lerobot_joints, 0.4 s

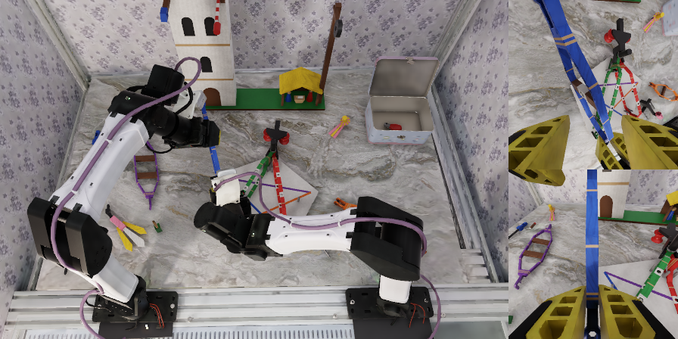R joints 73 105 63 1 49 37, 251 92 136, 87 26 -42, 26 -96 -7, 10. L joints -21 93 90 -62 19 -14, 339 128 218, 27 -44 -86, -21 -90 39, 49. Camera -152 2 953, 49 1 -87, -1 -100 -2
{"right_j1.pos": 73.0, "right_j2.pos": 104.6, "right_j3.pos": 63.1, "right_j4.pos": 1.4, "right_j5.pos": 48.9, "right_j6.pos": 37.2, "right_grip.pos": 10, "left_j1.pos": -21.0, "left_j2.pos": 93.3, "left_j3.pos": 90.3, "left_j4.pos": -62.3, "left_j5.pos": 18.8, "left_j6.pos": -14.3, "left_grip.pos": 53}

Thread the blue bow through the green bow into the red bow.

{"right_j1.pos": 70.5, "right_j2.pos": 102.4, "right_j3.pos": 72.5, "right_j4.pos": -20.3, "right_j5.pos": 46.1, "right_j6.pos": 22.9, "right_grip.pos": 0, "left_j1.pos": -21.4, "left_j2.pos": 97.6, "left_j3.pos": 97.4, "left_j4.pos": -61.9, "left_j5.pos": 7.0, "left_j6.pos": -35.5, "left_grip.pos": 52}
